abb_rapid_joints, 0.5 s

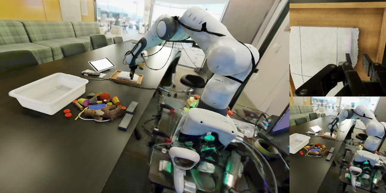R joints -38 65 -5 -74 -8 152 -42, 577 -527 55, 8 -24 -97, -15 96 -25, 26. Camera 197 566 560, 17 -84 -52, -95 -28 15
MoveAbsJ [-37.6,65.1,-4.9,-73.5,-7.5,152.1,-42.1], vmax, fine, tool0;
g_MoveTo 26.0;

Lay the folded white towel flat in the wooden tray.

MoveAbsJ [-29.7,48.4,-6.7,-87.8,-8.4,147.2,-36.4], vmax, fine, tool0;
